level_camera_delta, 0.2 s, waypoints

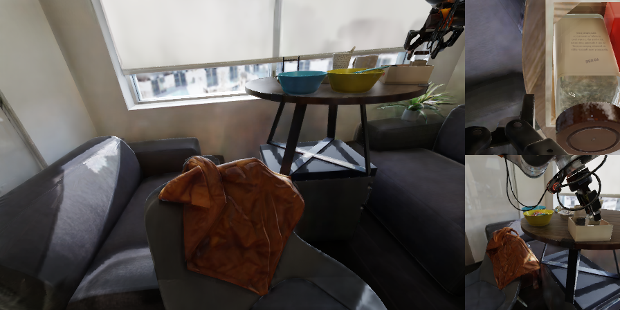R 726 58 816, 19 90 39, -91 1 41, 66. Camera 147, -3 48 88, 100 6 0

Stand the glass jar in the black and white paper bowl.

R499499502501498501501
